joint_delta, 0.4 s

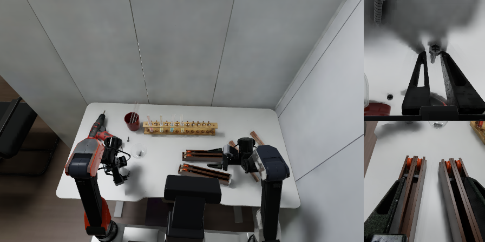R joints 6 122 -41 -39 74 -46, 329 -109 113, 4 97 -24, 100 -4 1, 64. L joints 2 111 -38 2 3 157, 286 352 13, 18 8 -98, -45 89 -1, 15. Camera -92 4 1042, 56 3 -83, 8 -100 1

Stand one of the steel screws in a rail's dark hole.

R500500500500500500501 L499500501499501499485
